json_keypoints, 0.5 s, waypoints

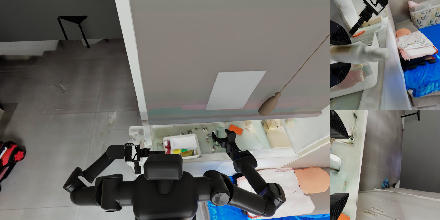R 459 -429 68, 88 12 -45, 15 -99 2, 95. L 291 1 115, 12 -86 -49, 25 50 -83, 31. Camera -130 4 1331, 53 -3 -85, -5 -100 0
{"right": {"points": [352.9, -444.2, 122.2, 450.3, -372.6, 66.6, 467.3, -486.0, 68.7]}, "left": {"points": [277.1, 104.5, 174.1, 297.5, 14.0, 93.9, 284.6, -12.0, 136.2]}}

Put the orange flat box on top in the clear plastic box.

{"right": {"points": [385.5, -511.5, 127.6, 503.2, -499.4, 62.0, 448.3, -611.9, 62.1]}, "left": {"points": [308.9, -16.5, 185.6, 324.1, -110.2, 109.9, 295.4, -123.2, 129.2]}}
